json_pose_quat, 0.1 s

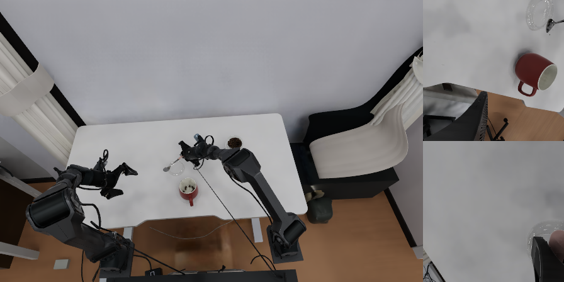R 448 71 81, 39 51 -77, -58 -52 -63, 9. L 257 285 222, 22 -53 -82, 50 -66 56, 99. Camera -163 -49 1139, 54 -2 -84, -7 -100 -2
{"right": {"position": [0.448, 0.071, 0.081], "rotation": [0.331, -0.866, 0.365, -0.084], "gripper": 0.009}, "left": {"position": [0.257, 0.285, 0.222], "rotation": [0.299, 0.911, 0.283, 0.027], "gripper": 0.099}}

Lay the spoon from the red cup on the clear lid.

{"right": {"position": [0.452, 0.074, 0.056], "rotation": [0.330, -0.864, 0.376, -0.055], "gripper": 0.000}, "left": {"gripper": 0.100}}
